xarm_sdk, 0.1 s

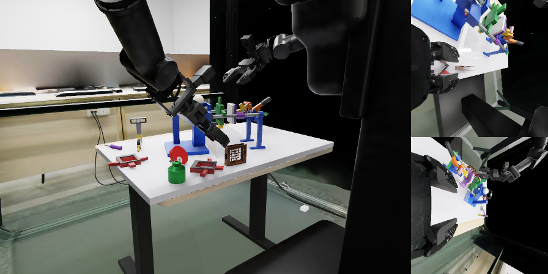R 519 -88 228, -3 85 -52, 100 5 1, 76. L 211 203 86, -8 -70 -71, -99 12 -1, 33. Camera -407 690 313, 79 -55 -26, -57 -82 0
right.set_servo_cartesian([519.3, -87.6, 228.2, 179.1, -58.6, 93.4])
right.set_gripper_position(782)
left.set_servo_cartesian([211.1, 203.5, 85.7, -179.4, -44.8, -97.4])
left.set_gripper_position(343)

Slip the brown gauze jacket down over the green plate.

right.set_servo_cartesian([519.5, -87.7, 228.1, 179.2, -58.6, 93.4])
right.set_gripper_position(784)
left.set_servo_cartesian([208.7, 191.2, 73.6, -179.6, -45.1, -97.2])
left.set_gripper_position(350)
